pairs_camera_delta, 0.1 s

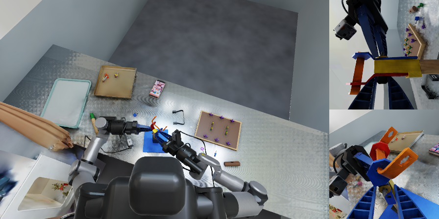R -34 143 1032, -73 -49 49, 68 -38 63, 29. L -78 110 1050, 100 4 -1, -1 44 90, 18. Camera 1193, 2 -43 -90

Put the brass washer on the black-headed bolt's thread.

R: position x=+0 y=+0 z=+0 rotation rx=+0.0 ry=+0.0 rz=+0.0 grip=+7 | L: position x=+0 y=+0 z=+0 rotation rx=+0.0 ry=+0.0 rz=+0.1 grip=-18
